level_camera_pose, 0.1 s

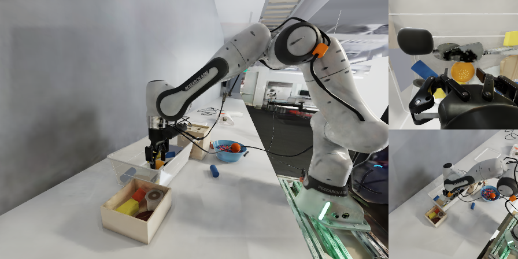R -131 346 604, 2 100 -2, -34 -1 -94, 75. Camera 366, 2 28 96, 100 -8 0
R467587401502600498466499406075

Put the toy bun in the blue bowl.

R467587401501600500464500407074
